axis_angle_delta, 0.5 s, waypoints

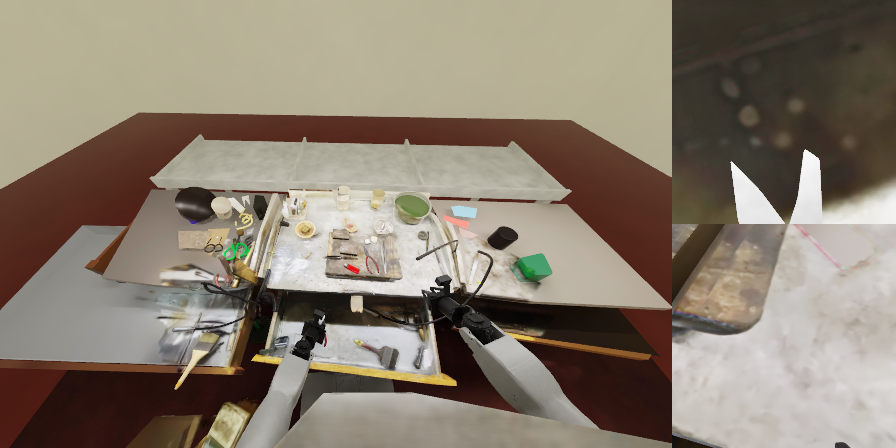R 421 -295 382, 74 18 -64, 24 -97 0, 34. L 368 140 121, 65 -25 -72, -37 -93 -1, 32. Base. Camera 160 60 1114, 63 0 -77, 0 -100 0

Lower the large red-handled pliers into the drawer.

right position: 0.0 0.0 0.0; rotation: -0.80 0.60 -0.04 0.1; gripper: 3.5
left position: -0.6 -1.4 -5.7; rotation: -0.02 0.19 -0.98 2.0; gripper: 0.0
base: 0.0 0.0 -0.1
